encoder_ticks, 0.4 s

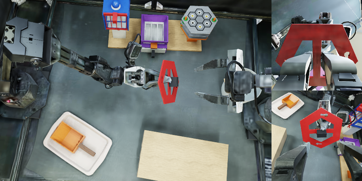R joints 6 -38 36 -18 37 -1, 7 -130 303, 9 83 -55, 94 11 33, 52. L joints 9 27 32 12 -92 -74, 28 -58 243, -8 -85 52, -33 52 79, 13. Camera -225 24 916, 29 2 -96, 10 -99 1
2121,1614,2456,1841,2466,2034,52,2151,2358,2414,2188,997,1207,13

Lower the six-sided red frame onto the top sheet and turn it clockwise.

2121,1614,2456,1841,2466,2034,52,2143,2349,2387,2183,1011,1205,0
